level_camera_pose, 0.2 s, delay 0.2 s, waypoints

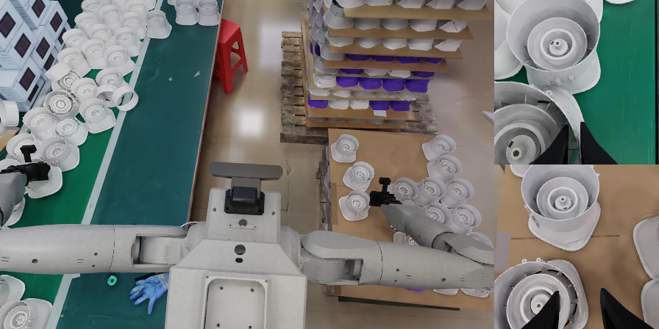R 631 1336 577, 7 77 64, 99 0 -10, 35. L -805 1073 576, -5 77 64, 100 0 8, 10. Camera 1496, 1 87 49, 100 -1 0
R658834394507577564599500490035 L299768394495577564600500508010

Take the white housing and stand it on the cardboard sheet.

R657834394506577563600500491036 L299763394496576565600500507000
